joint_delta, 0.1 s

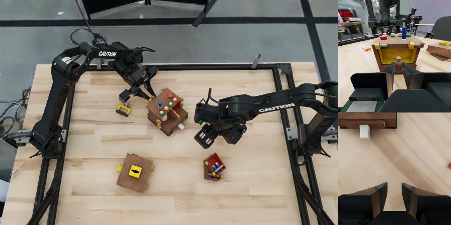R joints -8 98 59 -38 8 -145, 67 -124 62, 17 20 -96, 73 -68 -1, 22. L joints 52 136 87 -60 73 111, 196 93 67, -66 -70 -28, -72 69 -1, 16. Camera -309 19 1022, 42 1 -91, -1 -100 -1

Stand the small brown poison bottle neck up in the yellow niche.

R500500500500500500501 L494496493521502484484
